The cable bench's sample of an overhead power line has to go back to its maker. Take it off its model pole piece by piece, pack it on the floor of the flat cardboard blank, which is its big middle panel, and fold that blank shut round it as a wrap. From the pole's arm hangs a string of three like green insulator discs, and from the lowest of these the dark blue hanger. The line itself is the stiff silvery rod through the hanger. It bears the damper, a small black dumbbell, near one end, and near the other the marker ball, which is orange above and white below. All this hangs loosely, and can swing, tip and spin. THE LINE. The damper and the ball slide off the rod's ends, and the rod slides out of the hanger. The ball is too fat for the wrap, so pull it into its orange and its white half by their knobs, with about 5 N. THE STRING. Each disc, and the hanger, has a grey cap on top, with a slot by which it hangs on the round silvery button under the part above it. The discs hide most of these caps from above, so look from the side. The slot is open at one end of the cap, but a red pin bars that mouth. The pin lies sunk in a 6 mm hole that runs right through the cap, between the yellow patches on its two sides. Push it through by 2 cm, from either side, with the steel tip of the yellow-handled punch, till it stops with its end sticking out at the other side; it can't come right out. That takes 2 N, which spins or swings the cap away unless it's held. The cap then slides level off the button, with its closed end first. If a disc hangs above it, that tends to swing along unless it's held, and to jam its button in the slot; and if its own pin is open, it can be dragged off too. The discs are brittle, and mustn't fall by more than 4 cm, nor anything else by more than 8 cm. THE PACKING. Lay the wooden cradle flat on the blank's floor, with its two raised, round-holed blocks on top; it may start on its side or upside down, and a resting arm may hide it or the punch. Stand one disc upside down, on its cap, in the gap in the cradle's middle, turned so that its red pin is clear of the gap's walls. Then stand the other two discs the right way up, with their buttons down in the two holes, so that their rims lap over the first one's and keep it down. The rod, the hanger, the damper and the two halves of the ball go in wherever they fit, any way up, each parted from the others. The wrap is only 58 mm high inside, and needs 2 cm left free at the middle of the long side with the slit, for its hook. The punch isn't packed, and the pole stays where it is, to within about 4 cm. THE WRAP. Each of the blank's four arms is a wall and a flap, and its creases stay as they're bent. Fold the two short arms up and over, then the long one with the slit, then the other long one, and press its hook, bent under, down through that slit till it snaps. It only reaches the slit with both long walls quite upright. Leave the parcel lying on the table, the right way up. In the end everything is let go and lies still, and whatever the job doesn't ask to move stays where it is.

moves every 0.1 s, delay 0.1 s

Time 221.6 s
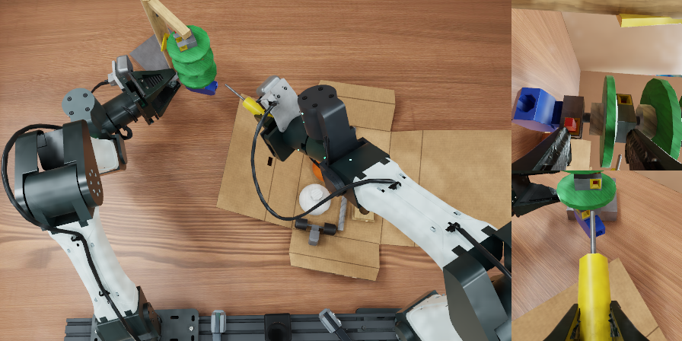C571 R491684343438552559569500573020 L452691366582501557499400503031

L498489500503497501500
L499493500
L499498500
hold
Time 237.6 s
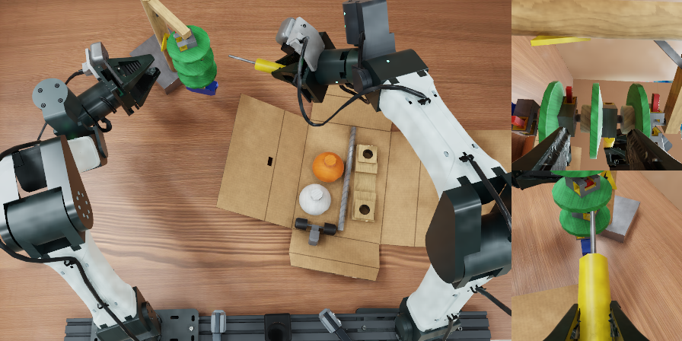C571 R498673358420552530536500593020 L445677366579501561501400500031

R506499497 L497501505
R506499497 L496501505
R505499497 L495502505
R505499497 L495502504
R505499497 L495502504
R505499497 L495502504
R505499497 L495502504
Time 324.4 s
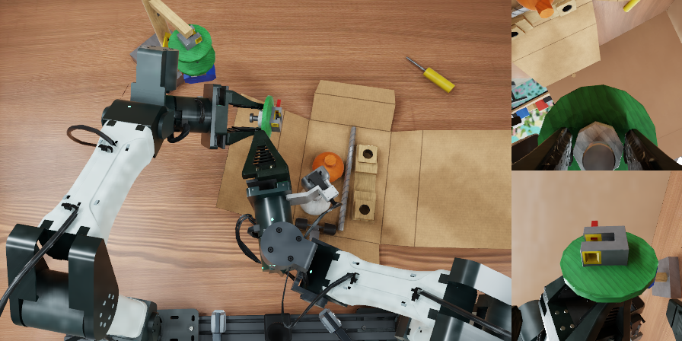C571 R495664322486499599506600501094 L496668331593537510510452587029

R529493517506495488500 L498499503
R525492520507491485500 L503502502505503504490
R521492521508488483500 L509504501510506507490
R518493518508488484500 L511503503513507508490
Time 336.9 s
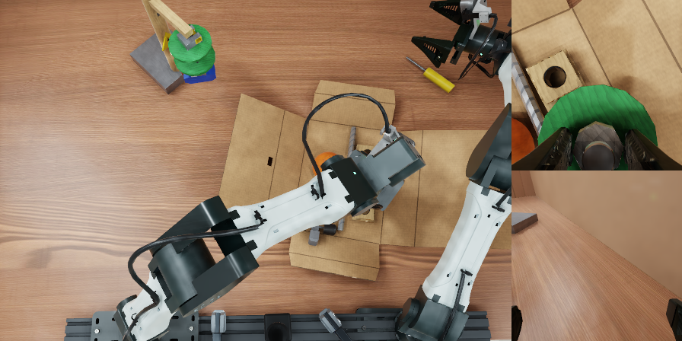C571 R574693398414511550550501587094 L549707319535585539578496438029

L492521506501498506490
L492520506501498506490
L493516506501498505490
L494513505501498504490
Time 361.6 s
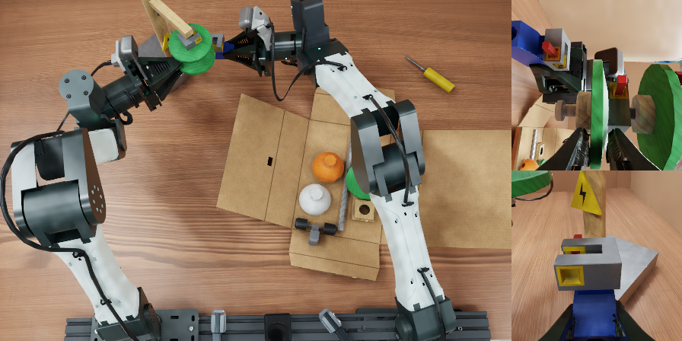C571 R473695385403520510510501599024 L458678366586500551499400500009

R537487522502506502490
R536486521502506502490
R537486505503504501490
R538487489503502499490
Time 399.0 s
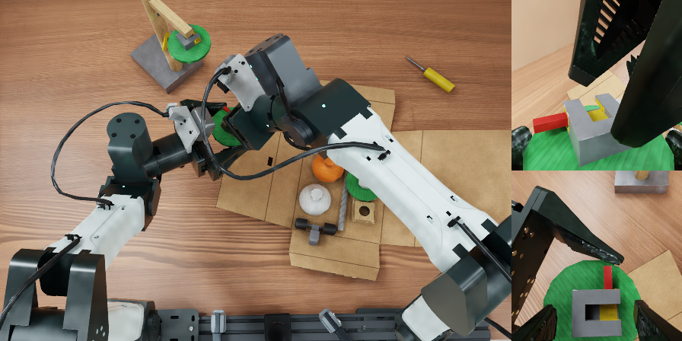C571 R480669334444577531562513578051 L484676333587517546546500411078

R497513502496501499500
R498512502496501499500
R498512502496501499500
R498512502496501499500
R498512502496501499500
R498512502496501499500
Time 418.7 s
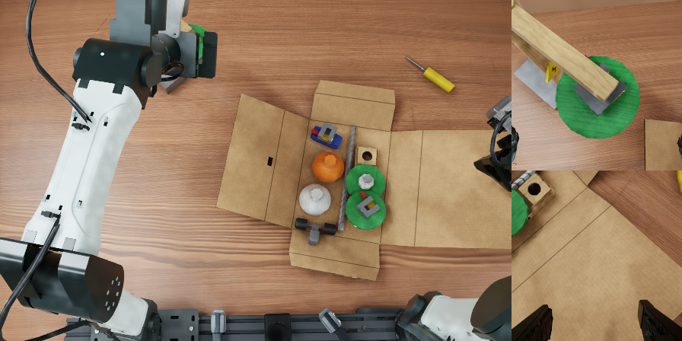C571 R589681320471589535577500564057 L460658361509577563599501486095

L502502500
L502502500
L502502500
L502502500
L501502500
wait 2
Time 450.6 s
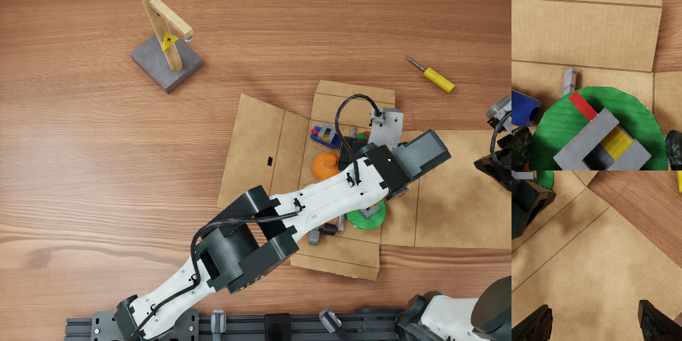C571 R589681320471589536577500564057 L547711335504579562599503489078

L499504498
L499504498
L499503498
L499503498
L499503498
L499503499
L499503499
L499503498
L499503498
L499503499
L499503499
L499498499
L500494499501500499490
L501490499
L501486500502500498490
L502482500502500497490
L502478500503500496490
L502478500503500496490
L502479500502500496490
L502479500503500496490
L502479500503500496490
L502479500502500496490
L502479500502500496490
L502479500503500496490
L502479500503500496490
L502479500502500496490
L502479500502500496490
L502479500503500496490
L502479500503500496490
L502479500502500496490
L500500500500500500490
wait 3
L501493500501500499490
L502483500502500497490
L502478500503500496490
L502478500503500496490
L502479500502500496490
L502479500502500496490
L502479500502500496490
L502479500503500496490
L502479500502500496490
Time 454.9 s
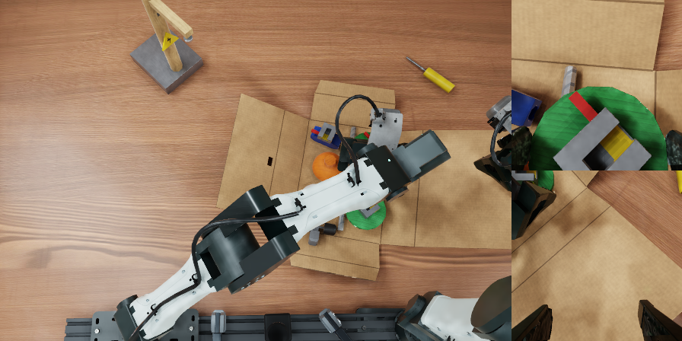C571 R589681320471589536577500564057 L547711335504579561599503489078

L501481500502500497490
L501484500502500497490
L501485500502500497490
L501485499502500497490
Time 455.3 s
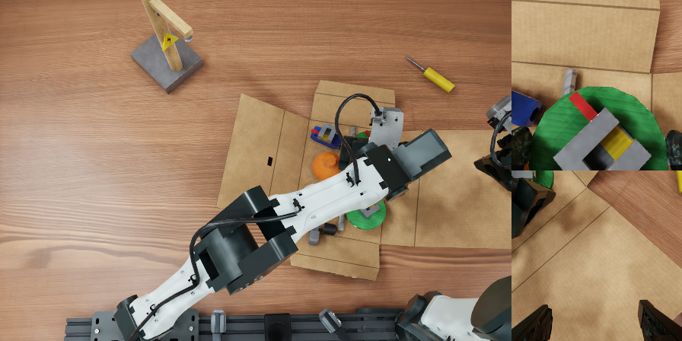C571 R589681320471589536577500564057 L548710335505578562599503489078

L501485499502500497490
L501485499
L501485499
L501486499
L501486499
L501486499
L500486499
L500486499
L501488499
L500492499
L500494499
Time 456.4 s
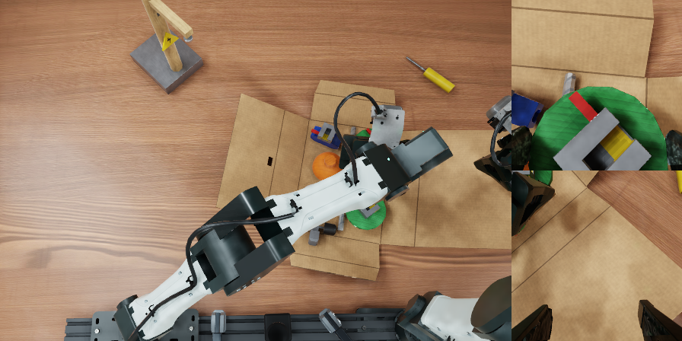C571 R589681320471589536577500564057 L548708335506578563599501489078

L500494499
L500494499
L500494499
L500494499
L500494499
L500495500
L500497500
hold
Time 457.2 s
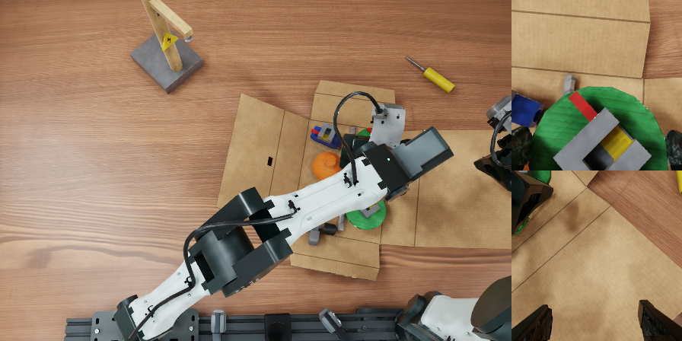C571 R589681320471589536577500564057 L548706335507577563599500489078

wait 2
L499503499500500501490
L498506499499500502490
L498508499
L498511499499500503490
L498512498499500503490
L498512499499500503490
L498512499499500503490
L497512500499500503490
L497512500498500503490
L497512500498500503490
L497512500499500503490
L498512500499500503490
L497512499498500503490
L497512500499500503490
L498512500499500503490
L497512500498500503490
L497512500499500503490
L498512500
L497516499498500504490
L496520499498500504490
L496522499497500505490
L496522499497500505490
L497521499498500504490
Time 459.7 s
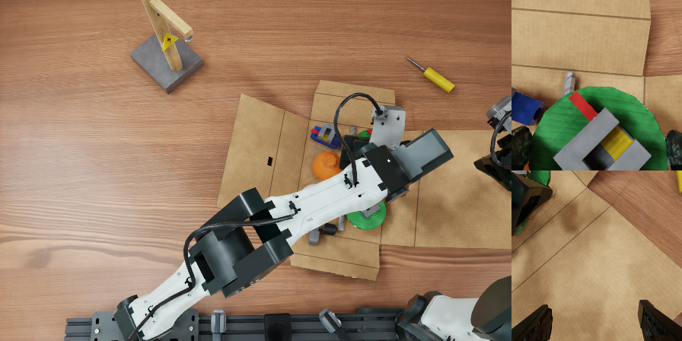C571 R589681320471589536577500564057 L548707334507578563599501488078

L497521499498500504490
L497521499498500504490
L497521499498500504490
L498515500498500503490
L498509500499500502490
L498510500
L498510500
L498510500
L499509500
L499509500
L499509500
L499509500
L499510500
L499509500
L499509500
L499509500
L499509500
L499509500
L499509500
L499509500
L499508500
L499507500
L499505500
L499504500
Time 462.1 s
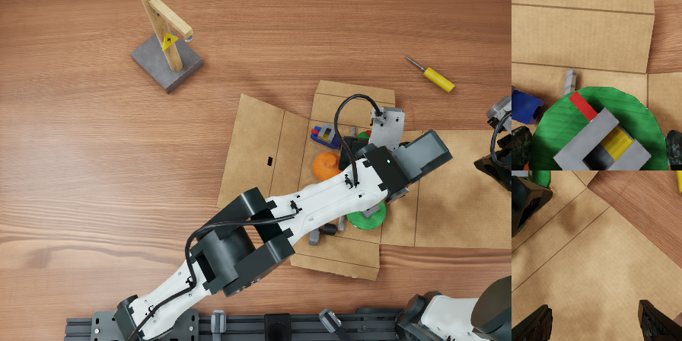C571 R589681320471589536577500564057 L548708334506578562599502488078

L499504500
L500504501
L502503502500500500490
L501503502
L502502502
L502501502
L502501502
L502501502
L502501502
L502500502
L502498502
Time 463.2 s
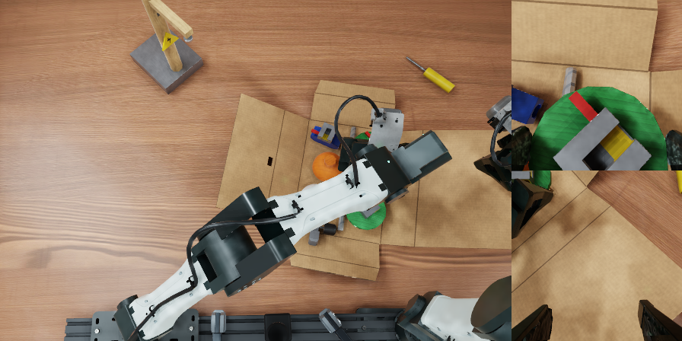C571 R589681320471589536577500564057 L547709334505578562599503488078

L502497502
L502497502
L502497502
L502497502
L502497502
L502500501
L501503501500500500490
L500505500
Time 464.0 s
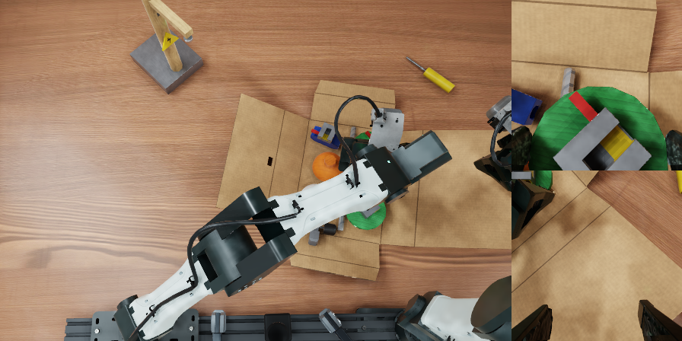C571 R589681320471589536577500564057 L548709334506578562599502488078

L499508500499500502490
L499509500
L499507500
L499504500
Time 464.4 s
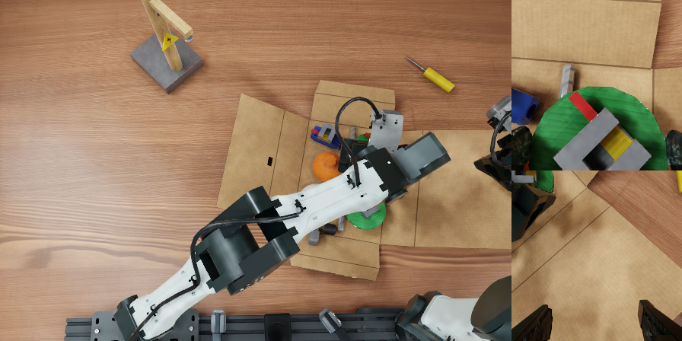C571 R589681320471589536577500564057 L548712334505578562599503488078

hold
L499502500
L498502500
L498502500
L498502500
L499502499
L499502499
L499502499
L498502500
L498502500
L498502499
L499502499
L499502499499500501514
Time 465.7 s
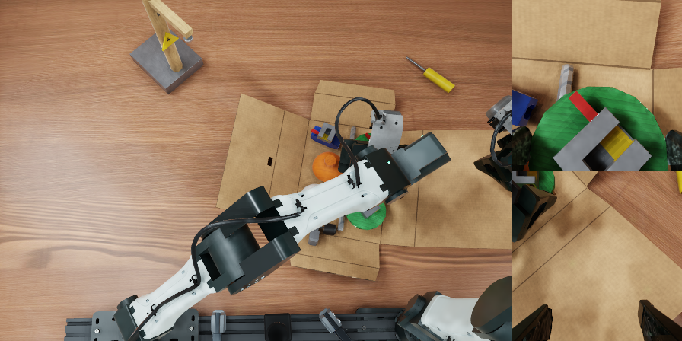C571 R589681320471589536577500564057 L548712334505578562599503488078

L498502500499500501514
L499502500499500501512
L499502499
L499502499
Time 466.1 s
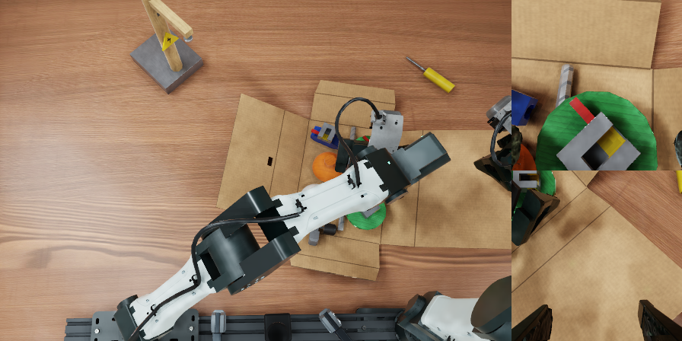C571 R589681320471589536577500564057 L548712334505578562599503488090

L499501499
L499502499
L499502499
hold
hold
L499502499
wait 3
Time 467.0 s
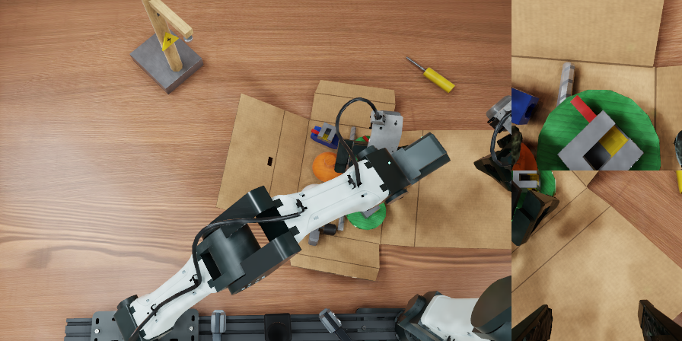C571 R589681320471589536577500564057 L548712334504579562599504488090

hold
L500490499
L500481498
L502473498
L503467498
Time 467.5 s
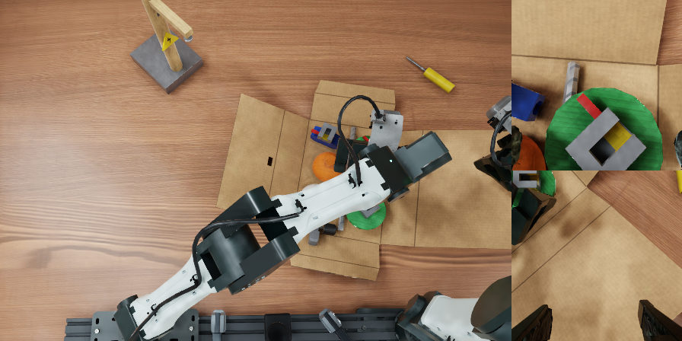C571 R589681320471589536577500564057 L547711334502580560599506488090

L502463498502500497500
L503459498502500496500
L506449501503503495500
L510439504504506493500
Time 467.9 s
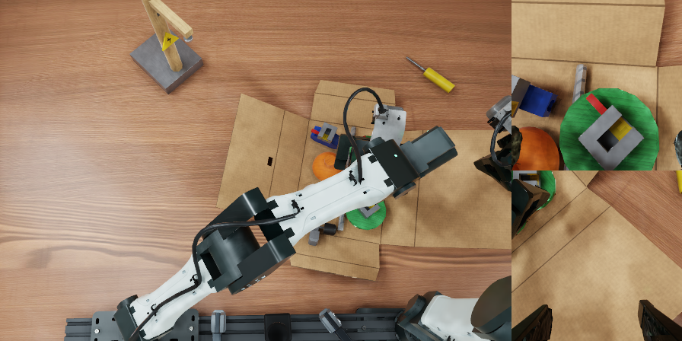C571 R589681320471589536577500564057 L546707333500581559599509488090

L512433506505509492500
L509442503504509493500
L507441504504510492500
L505440506503512493500
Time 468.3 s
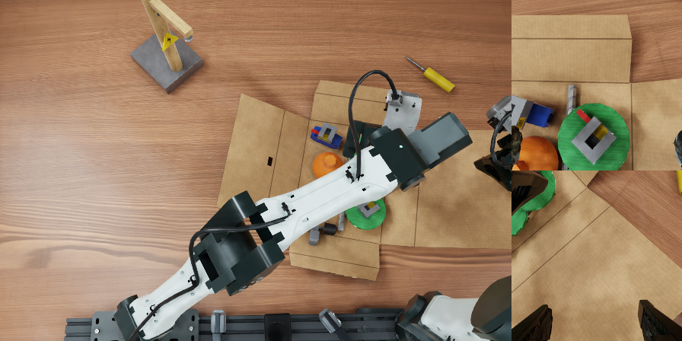C571 R589681320471589536577500564057 L550694334507579561598505481090

L504439507503512493500
R489509498500492501500 L500438512505515492500
R478517496500485501500 L498441514505519491500
R469525494501478502500 L492454517506523491500
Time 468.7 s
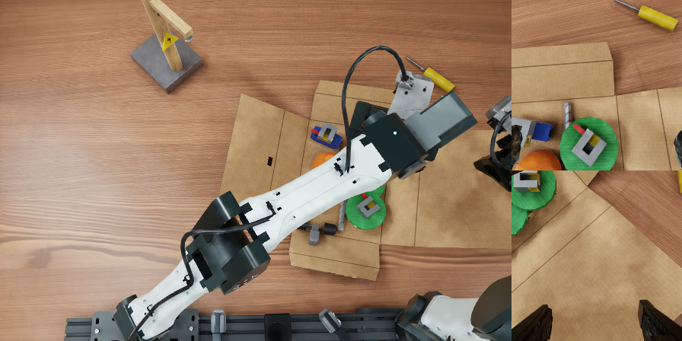C571 R588682319470589535576501565057 L552682338519576562595501470090

R463526495502474503500 L484471517505525493500
R462526495503473503500 L480489515504527496500
R462526496504473503500 L481498513503529497500
R462527495503473504500 L483500511503531497500
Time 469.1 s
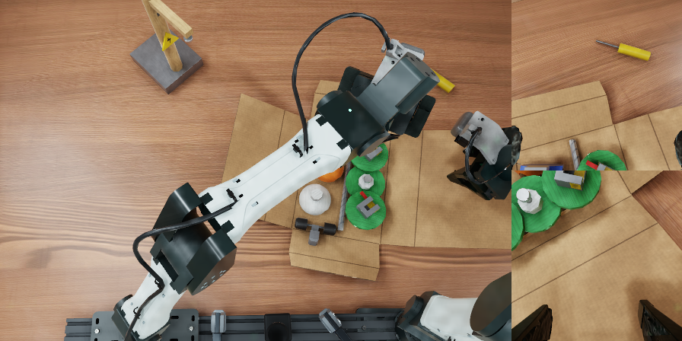C571 R577690317460588526558502581057 L549674347538569561587495451090

R462528494503473505500 L484497509504532495500
R463529494503473505500 L485492508505532494500
R463529493503474505500 L486490507506533493500
R471534494503480504500 L488488506506532492500
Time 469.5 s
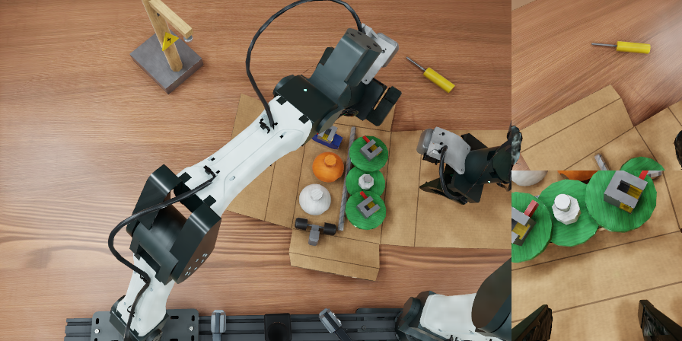C571 R566699316451586517535502594057 L542679356554566552572494431090

R480540495502486504500 L489489505506532492500
R488532494500491503500 L494493499505526493500
R491519493499494503500 L495498501505526493500
R493507496500496502500 L494505505504528493500
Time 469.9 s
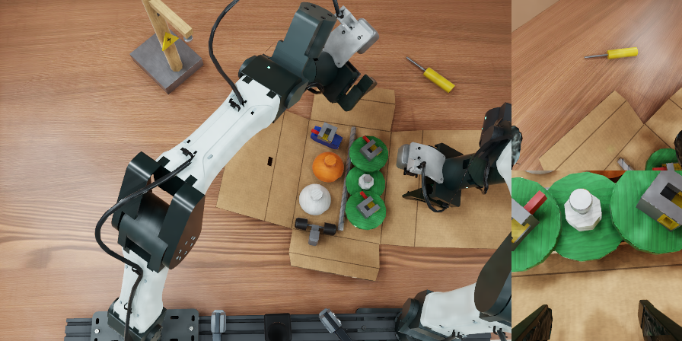C571 R561709315447584512522500598057 L537676361569560540554495416090

R494503497500497502500 L488512511504529493500
R494503497 L484514514505528492500
R494503497 L484516510506527491476
R494503497 L486519507506526491476
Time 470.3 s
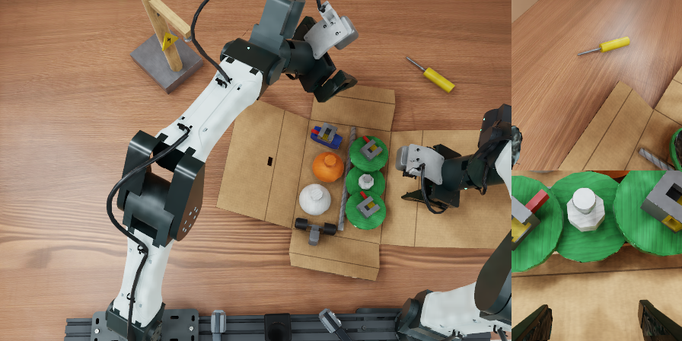C571 R561710315447584512521500598057 L532683368579556525534495406084

R494503497 L491514501505521492488
R495503497 L491516501505518492470
R496503497 L489517501505516492470
R497503498 L486523504505515492486
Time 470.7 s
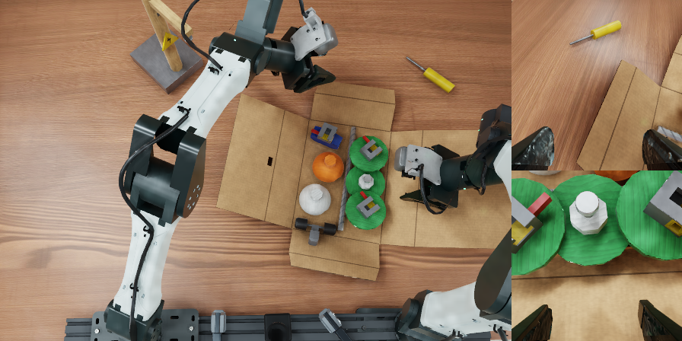C571 R560710314446584511520500598057 L528693371584552513517496402044

R498502498 L482529506504514493471
R498502498 L482530506503513493472
R498502499 L485525505504513493489
R498502499 L489515503505511493500
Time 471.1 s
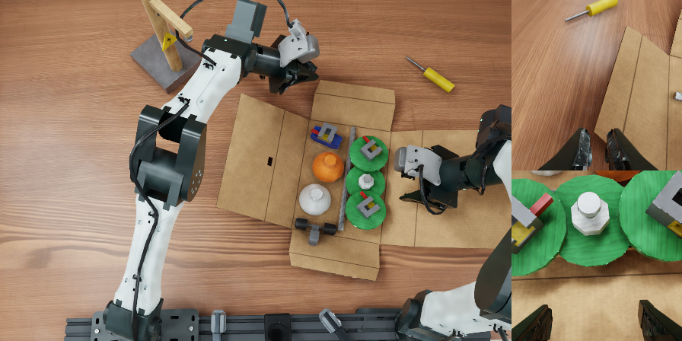C571 R560710314446583511520500598057 L522705374586551504507496400008

R498502499 L494510501505509493493
R498501499 L497507500504507493493
R499501499 L499507499502506494500
R499501499 L498507498501504495500
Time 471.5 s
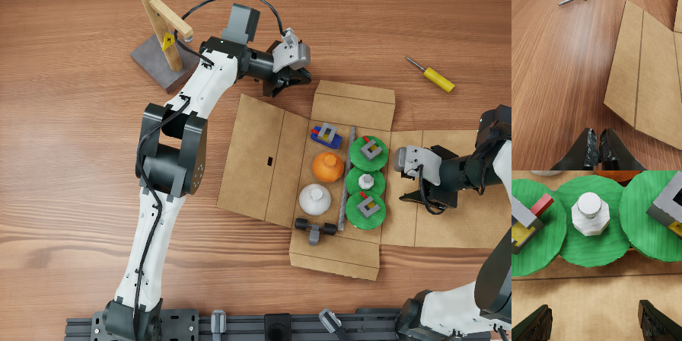C571 R560710314446583510519500598057 L520712375587549501501499400000

R499502499 L497505498501503495500
R499501499 L497503499500503495500
R499501499 L496506497499503495500
R499501499 L496508497498503496500
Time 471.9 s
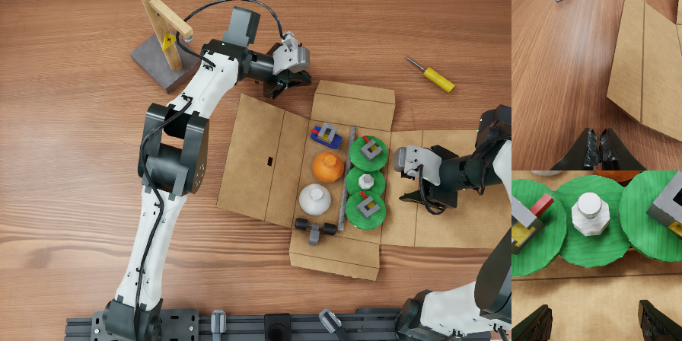C571 R560710314446583510519500598057 L520715376588548500499501400000

R499501499 L496506498499502496500
R499501499 L497502499500502495500
R499501499 L497498499500502495500
R499501499 L497498497499502496500
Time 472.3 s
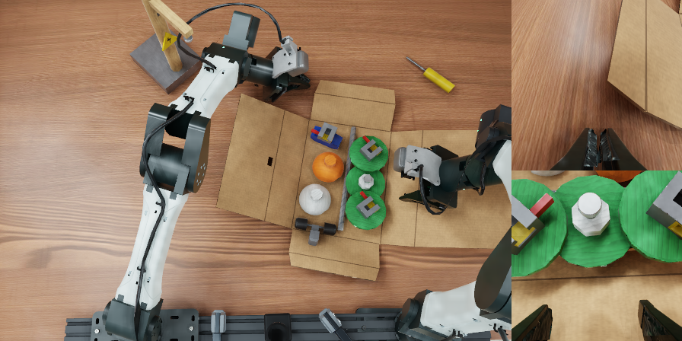C571 R560710314446583510519500598057 L520718376588548499498501400000

L497498497498502496500
L497498497498502496500
L497498497498502496500
L497496498499502495500
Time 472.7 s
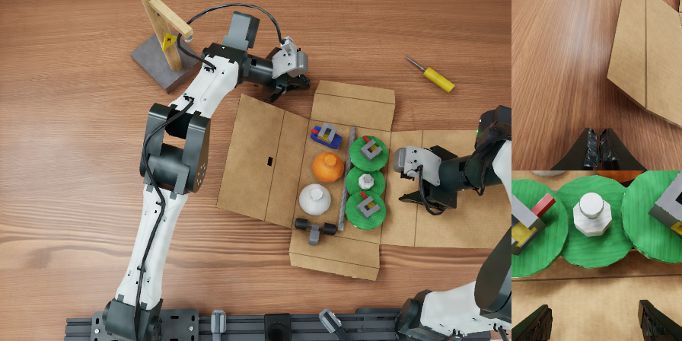C571 R559710314446583510519501598057 L519719375588548499498501400000

L498494499499502495500
L498494499499502495500
L497495499499502496500
L497495498499502496500
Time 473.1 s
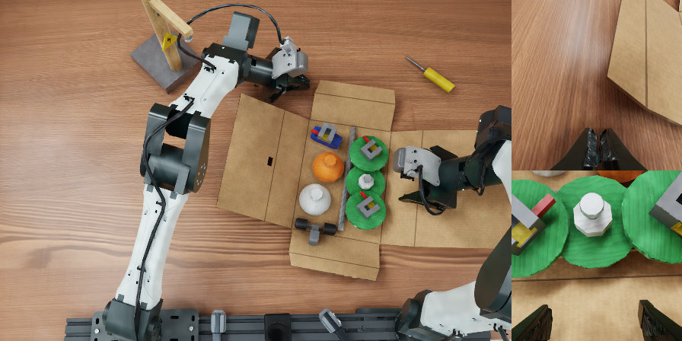C571 R559710314446583510519501598057 L519719375588548499498501400000

L497495498500502496500
L498495499500501495500
L497495499499501495500
L497496497498501496500
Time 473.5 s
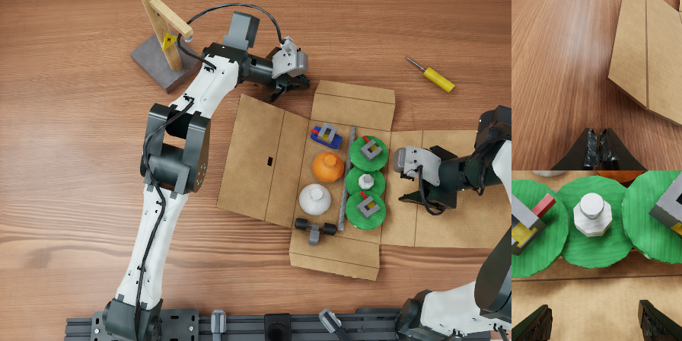C571 R559710314446583510519501598057 L520718376588548499498502400000

L496497495497501496500
L497497495497501496500
R497506501 L496497495497501496500
R494512502 L496497495497501496500
R491516501 L496497495497501496500
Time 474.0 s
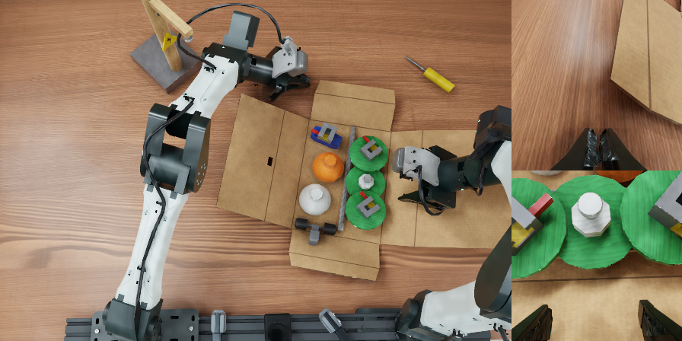C571 R559712314446583511518499598057 L520718376588548499498503400000

R491516500 L497497495497501496500
R492515500498502500500 L497496495497501496500
R493514500498503500500 L497495496497501497500
R495509500498503500500 L498494497498501497500
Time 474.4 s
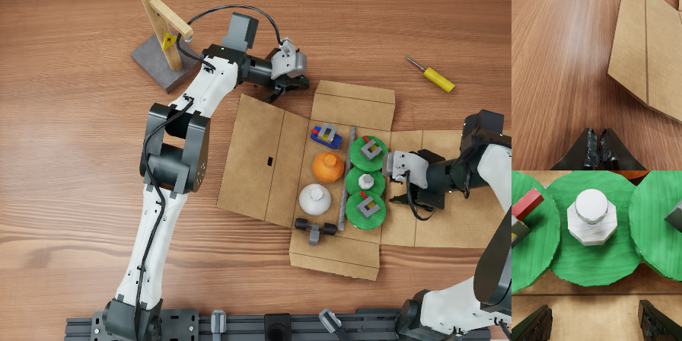C571 R556717315446583510516498599057 L519719376588547499497502400000

R497508500497503501500 L498494497498501497500
R499507501498503501500 L498494498498501497500
R499508500498503500500 L498494498498501497500
R499507499498503500500 L498494498499501497500
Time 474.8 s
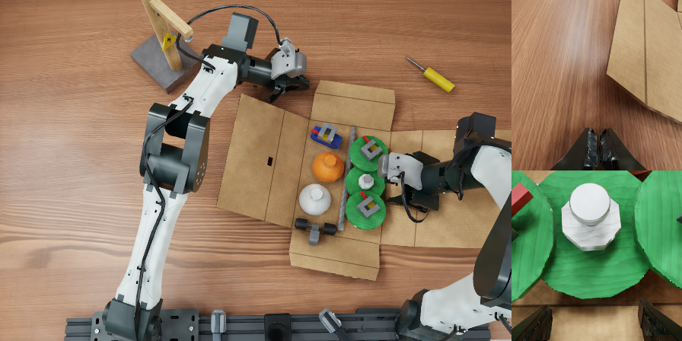C571 R555720315445583510517499599057 L519719375588547498497501400000

R500509499498502499500 L498494498
R501511498497502499500 L499494498
R503510498497502498500 L499494498
R505509497497502497500 L499494498
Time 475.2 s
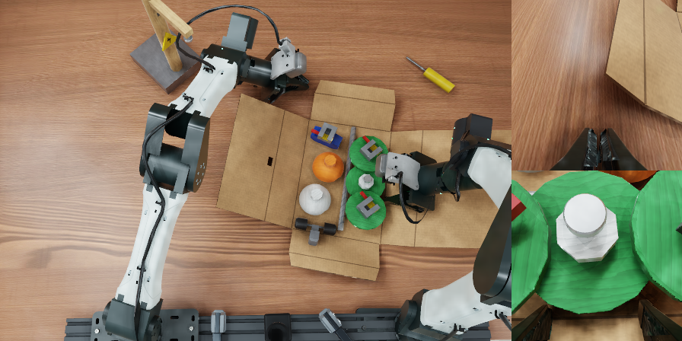C571 R553721316443582512518498598057 L519719375588547498497501400000

R506508496497501496500 L499494498
R506508496497501496500 L499494498
R507508496497501495500 L499494498
R507508496497501495500 L499494498
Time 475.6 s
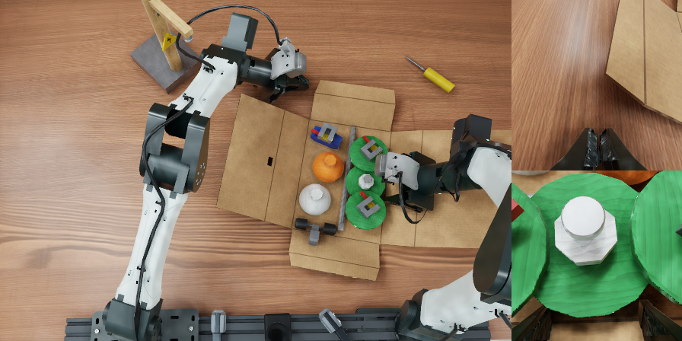C571 R553721316442581512518498598057 L519719375588547498497501400000

R507508496497501495500 L498495498
R507508496497501495500 L498496499
R507508496497501495500 L500496499
R506507496497501496500 L500496500
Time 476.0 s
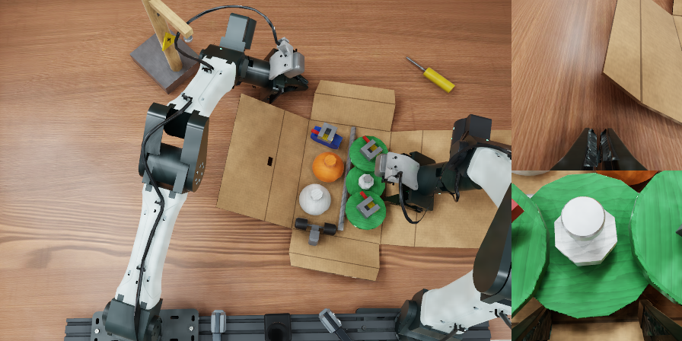C571 R553721316442581512518498598057 L519719375589545497497500400000

R506507496497501496500 L501496500
R506507497497500496500 L501496500
R506507496498500496500 L501496500
R506507496498500496500 L501496500
R506507496498500496500 L501496500
R506507496498500496500 L501497500
R506507496498500496500 L500497500
R506507496498500496500 L500497500
R506507496498500496500 L500497500
R506507496498500496500 L507498497
R506507496498500496500 L514500495
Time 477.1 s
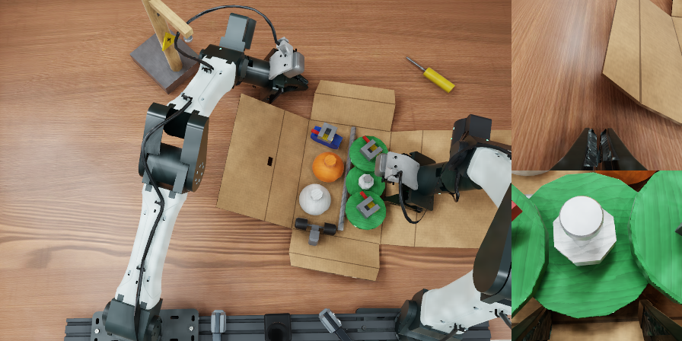C571 R553721316442581512519499598057 L519719375590544497497501400000

R506507496498500496500 L520501492
R506507496498500496500 L524498490
R506507496498500496500 L527496488
R506507496498500496500 L527495489
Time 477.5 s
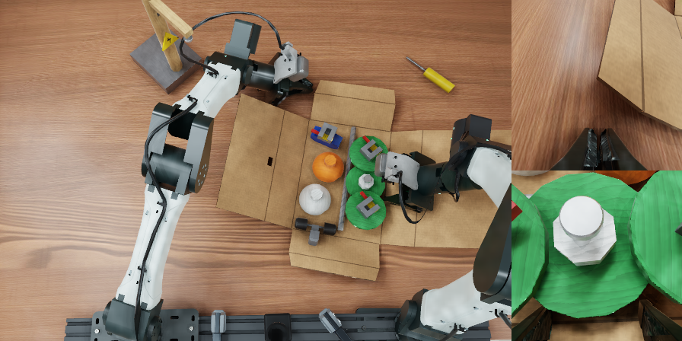C571 R553721316442581512519499598057 L521721374590543498497501400000

R506507496498500496500 L520488491499499503500
R506507496498500496500 L514482492499498503500
R506507496498500496500 L509475490
R506507496498500496500 L509469487
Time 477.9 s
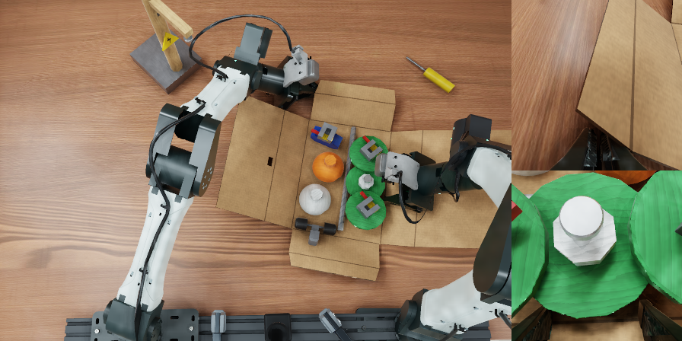C571 R553721316442581512519499598057 L526720371590544497498499400000

R506507496498500496500 L509465483
R506507496498500496500 L510464478
R506507497498500496500 L510466473500503498500
R507507497498500495500 L511470469499504497500
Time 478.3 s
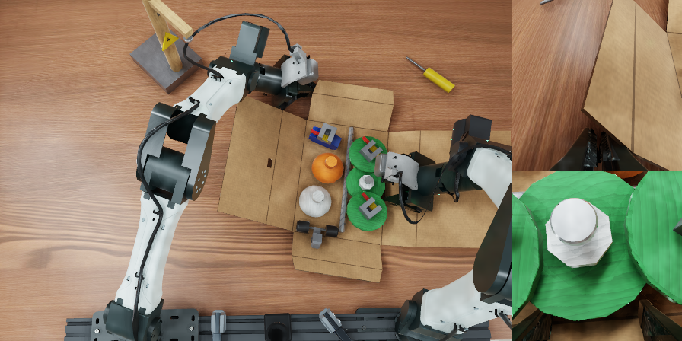C571 R552721316442580512519499598057 L524715369588547501501501400000

R507507497498500495500 L511474466499504497500
R507507497498500495500 L512478463498504498500
R507507498498500495500 L514482469497505498500
R508507498498500495500 L516484476497505498500
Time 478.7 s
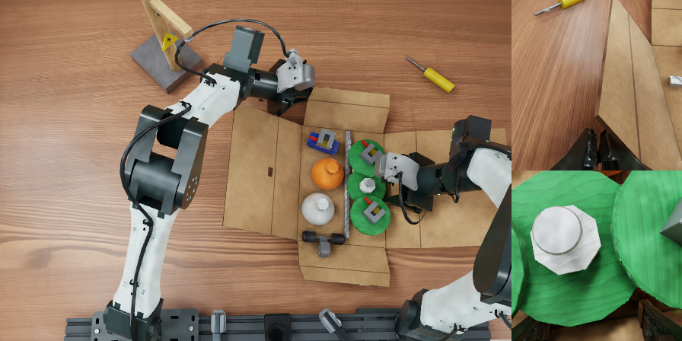C571 R552721316441580512519499598057 L522710364588547503502503400000

R508507498498500495500 L521480493497504498500
R508507498498500495500 L524473506497503498500
R508507498498500495500 L526468515499503498500
R508507498498501494500 L527479514500496501500
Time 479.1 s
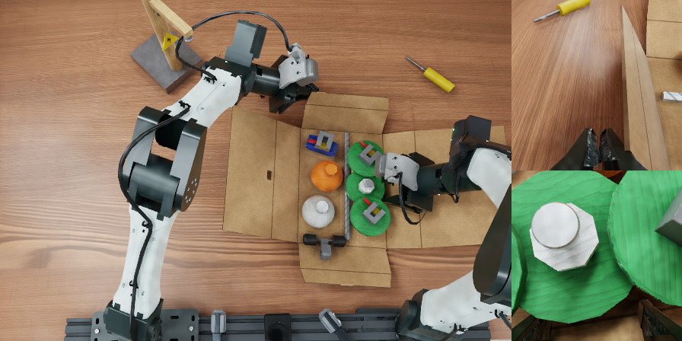C571 R552721316441580512518499598057 L524704364588547501501501400000

R509508498497501494500 L523500508497488506500
R509508498497501494500 L521512504493481511500
R509508498497501494500 L520513501492477513500
R509508498497501494500 L518505503494474514500
